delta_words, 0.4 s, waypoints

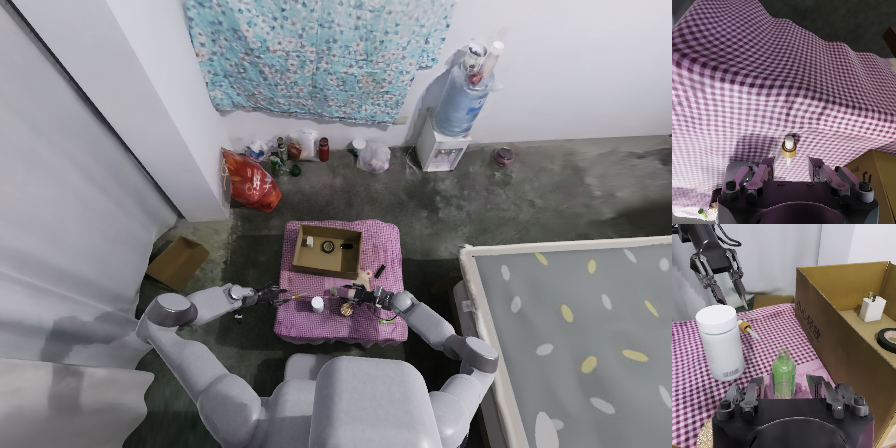R 51 1387 378, -82 50 29, 33 0 94, 46. L -174 1403 363, 67 71 21, -30 0 95, 34. Camera 1446, 2 89 46, 100 -2 0

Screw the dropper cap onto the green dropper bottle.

R left 35 down 21 away 10 tipaway 0 close 1 L right 27 down 30 away 8 tipaway 0 close 1
